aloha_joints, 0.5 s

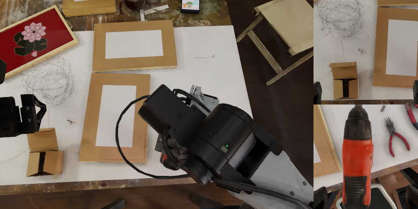R joints 44 85 92 -91 10 62, 207 -72 238, 21 -5 -98, -32 -95 -2, 82. L joints 14 77 98 -84 7 12, 277 277 308, 47 -1 -88, 0 -100 1, 98. Camera 132 0 702, 34 -2 -94, -5 -100 0
[0.240, 1.348, 1.716, -1.460, 0.121, 0.203, 1.00, 0.766, 1.476, 1.611, -1.583, 0.176, 1.080, 0.83]

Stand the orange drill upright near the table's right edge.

[0.240, 1.348, 1.716, -1.460, 0.121, 0.203, 1.00, 0.828, 1.524, 1.635, -1.592, 0.170, 1.205, 0.82]
